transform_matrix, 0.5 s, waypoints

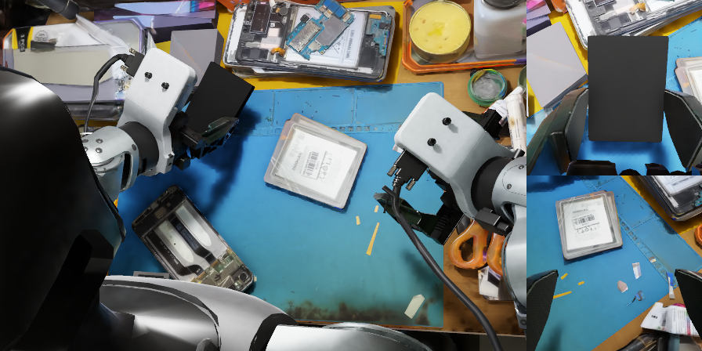R 212 -143 76, 37 69 -63, 86 -51 -5, 82. L 265 71 57, 63 -33 -71, -49 -87 -3, 53. Camera 5 -201 729, 26 28 -92, 13 -96 -26
right matrix: 0.357 0.859 0.368 0.212 0.517 -0.510 0.688 -0.143 0.778 -0.055 -0.626 0.076; gripper: 0.082
left matrix: 0.606 -0.488 0.628 0.265 -0.364 -0.872 -0.327 0.071 0.707 -0.030 -0.706 0.057; gripper: 0.053

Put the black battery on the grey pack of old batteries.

right matrix: 0.314 0.894 0.320 0.212 0.545 -0.446 0.710 -0.126 0.778 -0.048 -0.627 0.068
left matrix: 0.695 -0.303 0.652 0.288 -0.238 -0.953 -0.188 0.089 0.678 -0.025 -0.735 0.062; gripper: 0.042
